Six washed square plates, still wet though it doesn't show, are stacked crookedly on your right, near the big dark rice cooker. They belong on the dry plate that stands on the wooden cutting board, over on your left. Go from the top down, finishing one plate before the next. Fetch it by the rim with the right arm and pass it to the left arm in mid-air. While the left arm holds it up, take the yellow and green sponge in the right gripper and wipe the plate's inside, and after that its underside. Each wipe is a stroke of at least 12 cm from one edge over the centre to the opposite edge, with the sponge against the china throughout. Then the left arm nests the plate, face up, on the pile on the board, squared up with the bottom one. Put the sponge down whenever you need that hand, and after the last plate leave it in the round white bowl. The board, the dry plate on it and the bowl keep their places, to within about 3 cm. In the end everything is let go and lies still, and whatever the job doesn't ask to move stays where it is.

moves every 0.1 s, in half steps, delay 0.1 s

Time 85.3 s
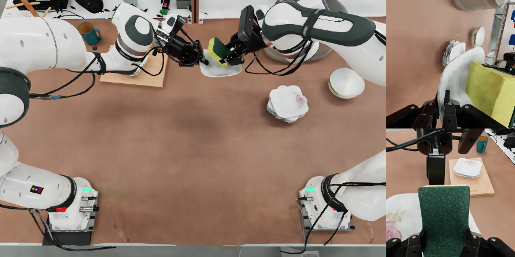C569 R524680397430570512518502598054e621592291 L511687389582556487557419513009e389603313

R492526590502494498490 L508498502488492500491
R496524580502494498490 L508498500494496500491
R498524574 L508498498
R502506570 L508498500
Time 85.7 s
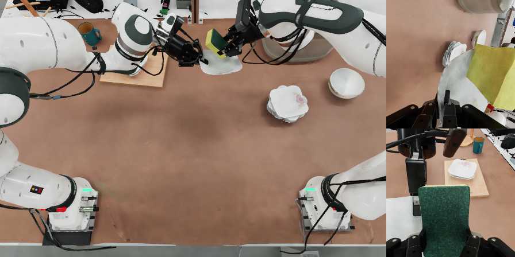C569 R523680405430570511517502598054e618594297 L511687389582556487557420517009e389603313

R504488566 L508498500
R510482548 L508498500
R514484532 L506498502
R530474510 L504498502490496498491
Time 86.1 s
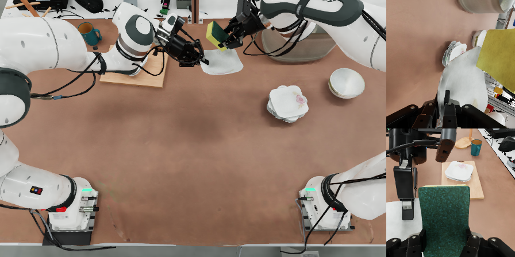C569 R524676410430570511515500599054e617594298 L511687389582556487558420518009e389603313

R546458490 L502498502482492496491
R568428470 L502500502458480492491
R586402452 L502500504438470488491
R588404434 L502504504412458486491
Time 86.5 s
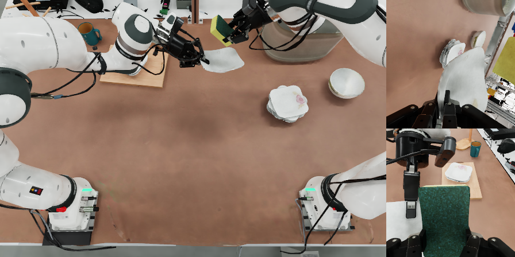C569 R529666408430571510515500599054e622593294 L512685388585551485553424537009e389603314

R582412422 L500510506392452484491
R550450410 L498516506378452483491
R518484406 L498518506372454483491
R480524400 L498516506366460483491
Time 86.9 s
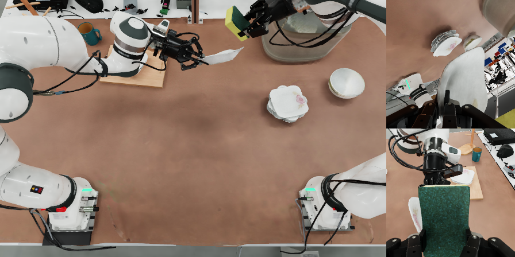C569 R538652397429570510515500599054e631589281 L512685389592534482532458585009e388605318

R450550396 L500512504364466483491
R430564396 L500508502362474483491
R422566396 L502506502360478483491
R424562400 L502506502358486483491
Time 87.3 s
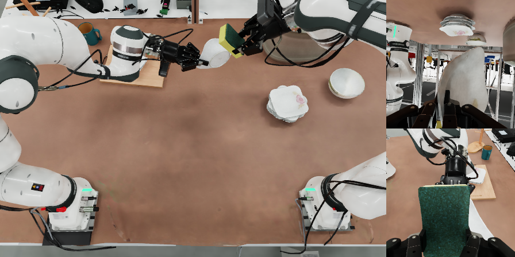C569 R529658380431572509513501599054e634589273 L512685389597514481515525596009e386609324

R428556406502506504490 L502506502358492481491
R440552426502506506490 L500506500358502481491
R452552442500506506490 L500504502358508481491
R468546466500506506490 L500502506358516481491
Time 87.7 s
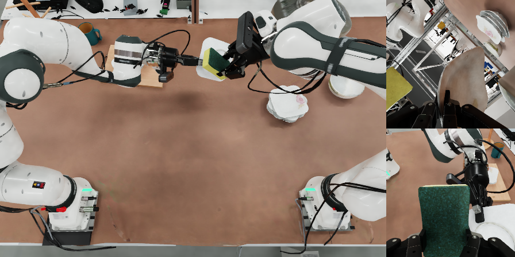C569 R518666367432572510513499599054e634589271 L512685388598495480516577561009e385615330

R480542486498506504490 L502496510360520479491
R488532502500506504490 L504494514374520479491
R490526510500504504490 L504494516388520480491
R490522512500504506490 L504494514416514482491
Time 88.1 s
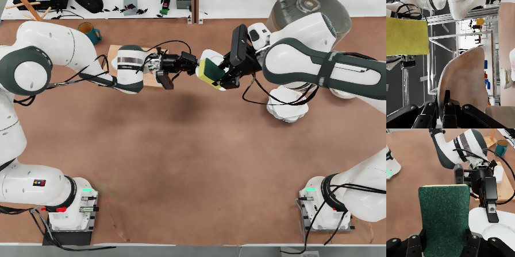C569 R516670363432572510515500599054e633589270 L512686388595474481525596488009e383624338

R490518512 L502492514440510484491
R490518514 L502490512464504488491
R490518514 L500488510478502490491
R490516514 L500488510488498492491
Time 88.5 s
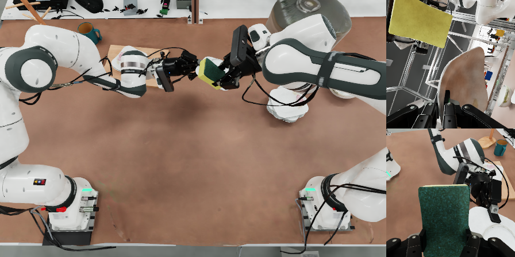C569 R516670363431572510516501599054e633589270 L512686388593466483527590466009e382628342

R490518514 L500488508492498492491
R490516512 L500490508494498494491
R492514510 L500490506494498494491
R494506506 L500494506494498494491
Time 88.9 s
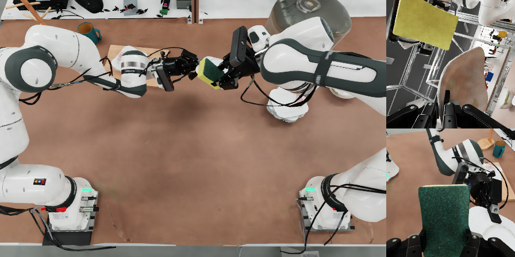C569 R515673364430571511516500599054e632589271 L512685389592465484528589464009e381629342

R496498504 L500500506496498496491
R496490502 L500504504
R496488502 L502504502
R496490502
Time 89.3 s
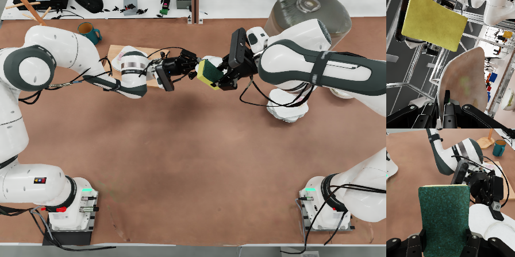C569 R515674364430571511516500599054e632589272 L511685390591462485530587462009e380630343

R498492500 L504500498
L504500498
hold
L502502498
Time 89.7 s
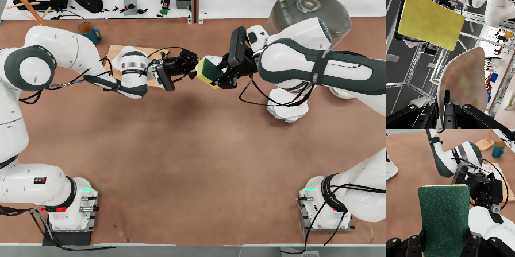C569 R514673365430570512516500599054e631589272 L512685390591462486530587462009e380631343

L502504496
L502502496
L502502496
L502500496
L500500496
R504520500 L500500496
R506538502 L500500496
R502556500 L500502496
R500572502
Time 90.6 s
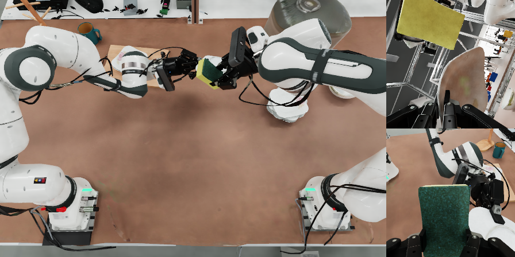C569 R514674364429569510516501599054e631589273 L512685390591462485530588463009e380631343

R500560504
R502544506504500494490
R510528516 L498500498502498500491
R514520526 L498498498506498500491
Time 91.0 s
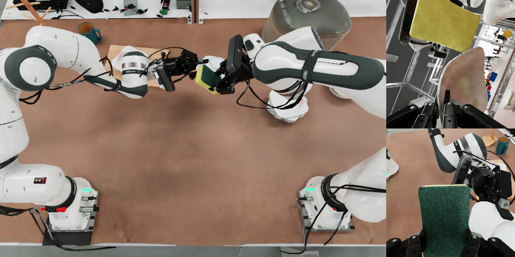C569 R513680364429570509515502599054e629589275 L512685390592463486530588463009e380631343

R526516546 L498496496510496498491
R534512562 L498496496516494498491
R538512574 L498496496522492496491
R542510590 L498498494524492496491
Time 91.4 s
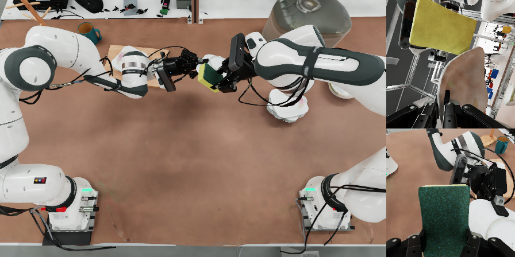C569 R516681367429570508514503599054e628589277 L512685391592463486532590471009e380631343

R544512610506504496490 L498500488522494496491
R541518618504502496490 L498500486518496496491
R535528616502500494490 L498498486516498496491
R530534614502498494490 L498496486514498496491
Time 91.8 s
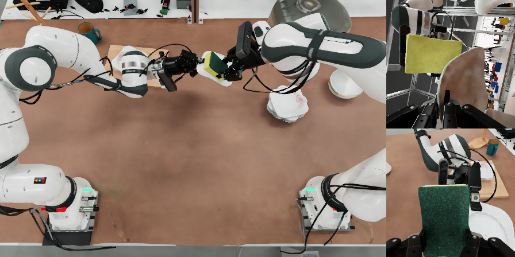C569 R522680380428569511517501599054e626590282 L512685391592463487534592482009e380631343

R522534612502498492490 L496496488514498496491
R520532612502498492490 L494496490512498496491
R518526610502496492490 L496494490518496496491
R518520608500496492490 L496494490522494494491
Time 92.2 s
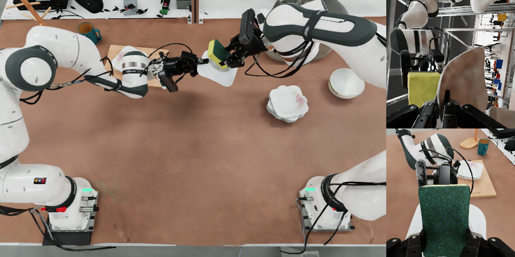C569 R524682395428568512518501598054e622592290 L513686391592463487535593490009e381631343

R512516602500496492490 L494494490530490494491
R506516598502496492490 L494494492534490492491
R498522592502496492490 L494494492534490492491
R494528586500496492490 L494494492532490494491
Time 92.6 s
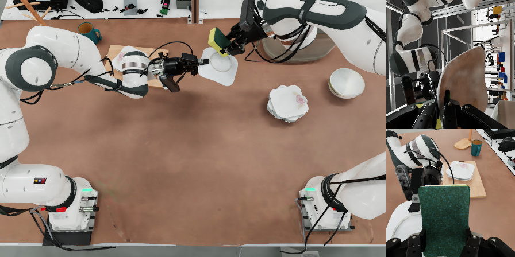C569 R525681408428568512517501599054e617595299 L513686390592464487538592508009e381631343

R496522582500496490490 L494494492526492494491
R500516582500498490490 L496490488524494494491
R508500574500500490490 L498486486516498494491
R516486564498500492490 L496490488510500496491
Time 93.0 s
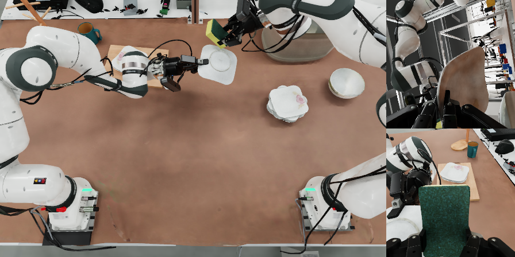C569 R523681418428568512515499599054e614598305 L513686390592464486538590521009e381631343

R532488544496500492490 L486492494512500502491
R546496530496502492490 L478496500518500506491
R586512518496502490490 L454500508542498522491
R618522511494502490490 L434506512564498536491
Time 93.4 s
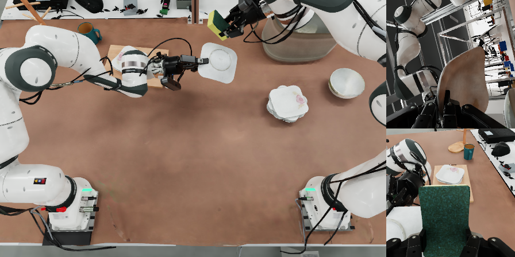C569 R526677424428568512516499599054e614599308 L511685391593466485537588529009e381627341

R640550491494500478490 L408512522590498552491
R650576467494500470490 L388510528608498562491
R626620429492498452490 L374512529618504569491
R600654398490498440490 L368516529622512571491
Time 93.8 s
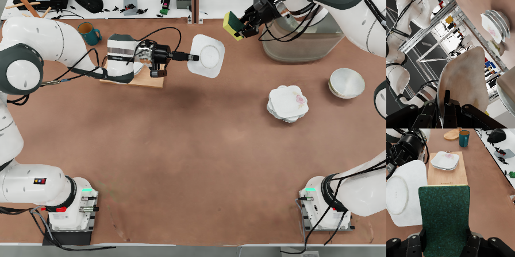C569 R545686425436576510516500599054e617598308 L498687398598503479513569571009e379616332

R577680382488500430490 L366524527622526569491
R561690378488502424490 L368534529620536569491
R553692380490502424490 L362544539620540561491
R552692390492502426490 L356552547620542551491
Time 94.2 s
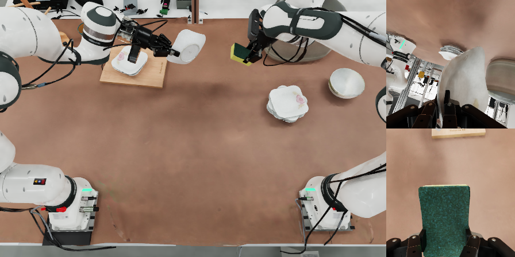C569 R554710410463593503515502599054e615598306 L481689403588544481509523597009e378604319

R548686414496502438490 L338564555624538543491
R546680438498502448490 L330570555620532535491
R538626470500500466490 L362560533588522526491
R530606490502500478490 L358560531582514528491
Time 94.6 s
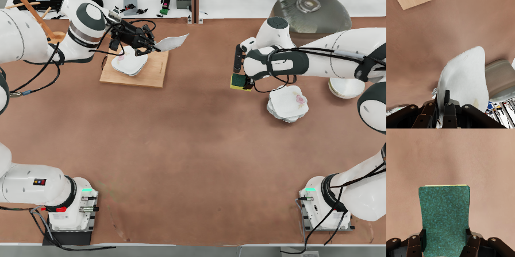C569 R559739394494600498515503599054e607602309 L457698415573568508529459586009e377598310

R524560504504500488490 L396540522558508520491
R520564508506502490490 L392542530564506522491
R516544508506500492490 L406534526554504520491
R512550506504500492490 L378552539558494528491
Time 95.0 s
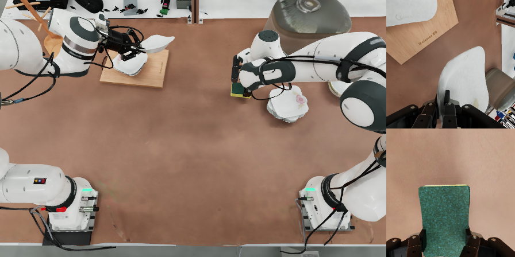C569 R561749394497600498516502599054e603606314 L441704420566569529538436567009e376596306

R510538504504500494490 L404544528540492522491
R506544506504500494490 L400548532538488524491
R504534506504500496490 L418542530530488520491
R502530506 L410566538528480520491
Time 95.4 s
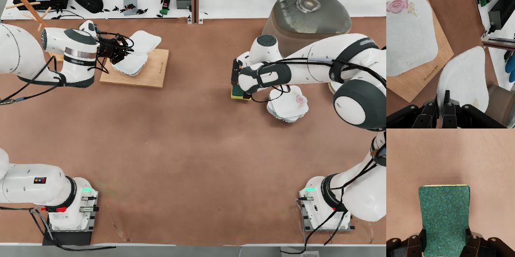C569 R562753394498600498516502599054e601608315 L427710424556568547542428555009e375596306

R500522504 L436560532516484514491
R498520504 L434578538514478514491
R498516504 L450566542510482508491
R498514504 L454578546508482506491
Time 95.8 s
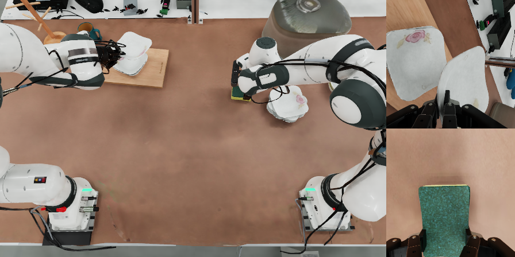C569 R562755394499600499516502599054e600609316 L415718426544566560542425551009e375598310

R498514506 L460590544504482506491
R498512506502500498535 L474582538500488504491
R500512504502500496535 L490570530500494504491
R504508504502500496535 L500546526
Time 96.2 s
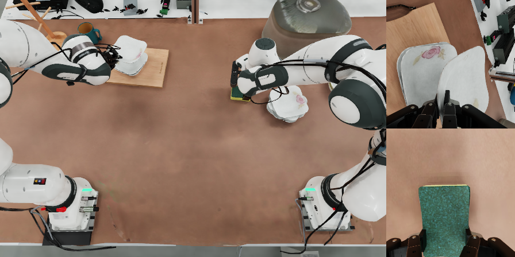C569 R561756394499600499516501599057e600610317 L410728428539567564540426553009e375602316

R504504504502500498527 L504524522
R504500504500500500515 L504512522
R502498502 L502506520
L500506518
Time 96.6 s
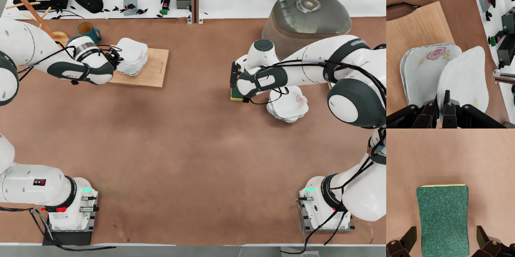C569 R562757395500600500516500599088e600610318 L410731429538567564540426554009e375604320

L498508518
R500498496 L500510514
R500498496 L502510512
R500498496 L502508508
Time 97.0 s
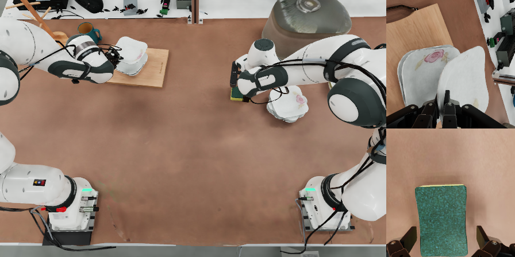C569 R562757395500600500516500599088e600610318 L410732431537567565541426553009e375605320

R502498496 L502504504
R502498496
R502498496
R502498496 L500496498
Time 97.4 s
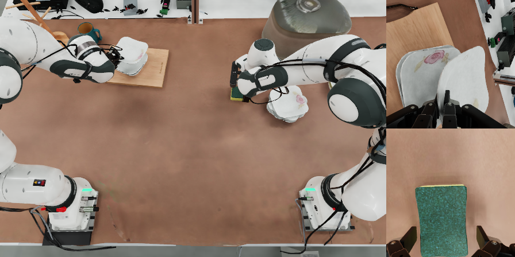C569 R562757394500600499516501599088e600610318 L410733432538567564540426553009e376606322

L500496496
L500496496
L500496496
L500496496
L500496496
L500496496
R500488500 L500504496
R500480500 L498510496
R506456498500502502500 L498528496
R510434496498506504500 L498546496498502502491
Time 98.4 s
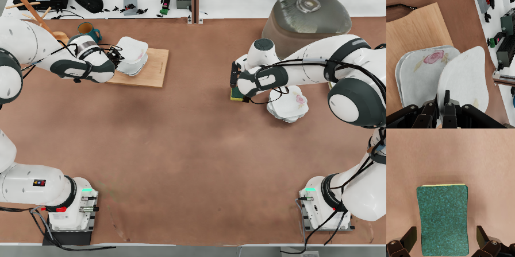C569 R562757394500600499516501599088e601610317 L410733432537566565540425553009e376606322

R532402486494516512500 L500556494
R552380476490528518500 L500560496
R582366458482546532500 L502550500
R600362440478558542500 L500538502
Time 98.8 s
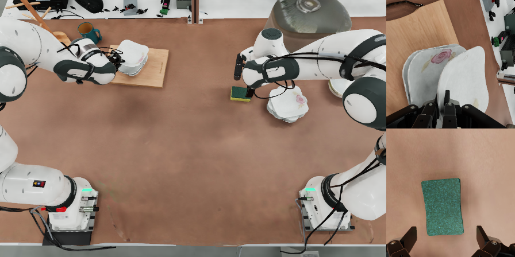C569 R567742394494600495526506596088e609603311 L410739431538567564541426553009e376607324

R616362427474566550460 L500524506
R624364421474568554460 L500516508
R622364421474570556460 L504508510500500500514
R616366423474572556460 L506506512500500500509
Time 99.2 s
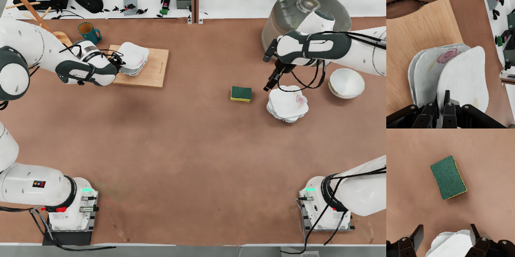C569 R586722386468594486554530579056e625593297 L410740431538567564541426553009e377608325

R610374426476574558464 L500504504500500500509
R606382430476576558473 L494502496
R602418434476576556484 L484496484
R598450438474578554500 L478490472
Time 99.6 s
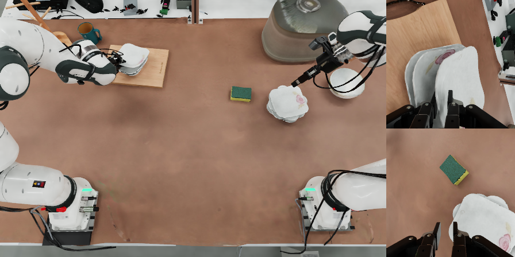C569 R607705376441580490566556551020e638590282 L410740431538566565541425552018e376608325

R596506444474578554500 L468478458
R596550450472576554500 L460468446
R598590454472576552500 L458446442
R604616460474574550500 L458428440
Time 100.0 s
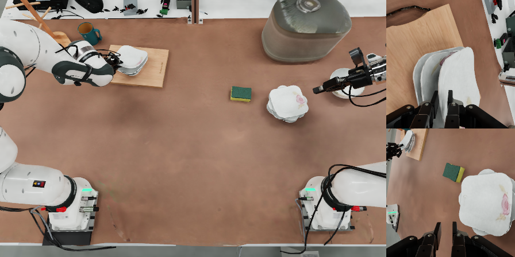C569 R621706367422563503562576520020e643590277 L406738428536567565541426553018e376606322

R600634472476568544500 L466412444
R598644480476564540500 L474404448
R572640494480550530500 L484418456
R550634504482540522500 L486436460494504502500
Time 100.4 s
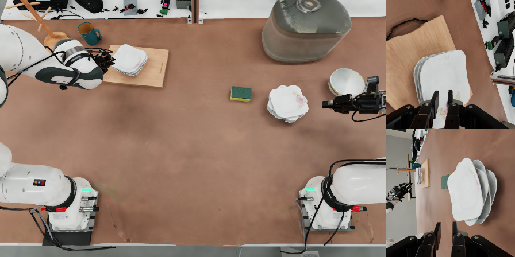C569 R635723359413542527540591488020e646594296 L402723424538565566540424551018e374598310

R524610520488526512500 L488470466492502504500
R502588530494516504500 L490494472492502504500
R494560532498508500500 L490508478492502504500
R494538532502506498500 L490514482492502504500
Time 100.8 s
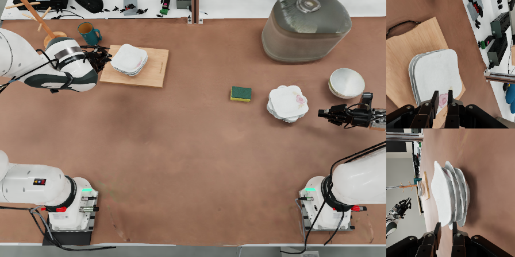C569 R635737359413538531532592478020e647602316 L401717422538565566541424551018e374595304

R504522528504508496500 L490514484492500502500
R512514524506508496500 L490512486494500502500
R514514520504508496500 L490510488
R514514518504508496500 L494506492
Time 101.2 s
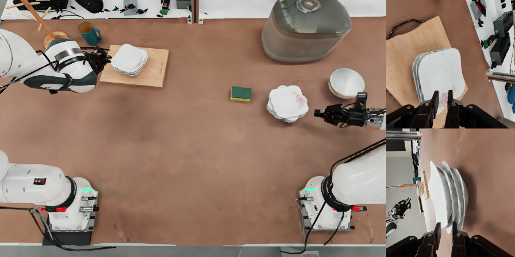C569 R634738360412538530532592479020e647604319 L401719420538566565541425552018e373595304

R514514518504508496500 L496502496
R514514518504508496500
R512514512504506496500
R510514506
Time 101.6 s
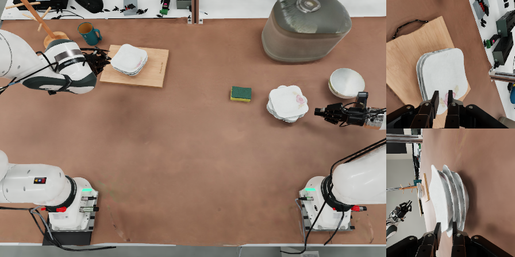C569 R635738362413537533532592479020e647604319 L400720420538567564541426553018e373595304

R508514502
R506510500
R504504500
hold
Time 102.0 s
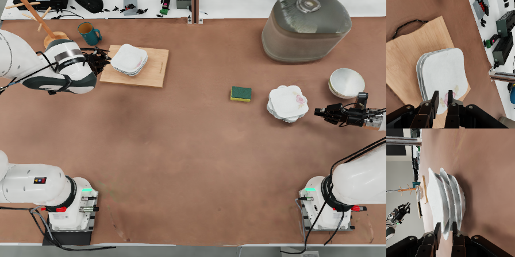C569 R636740362414538534533592479020e647605320 L400719420538567564541426553018e373595304

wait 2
R498496500
R498496500
R498496500
R498496500
R498496500
R498496500
R490494502
R484492504500502498500
R466496508500504498500
R448498514500504496500
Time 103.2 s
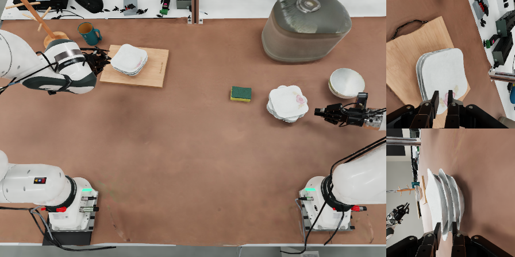C569 R636740363415539535534592479020e646605320 L400719420538567564541426553018e373595304

R434498512
R430498512
R442494506
R456494504
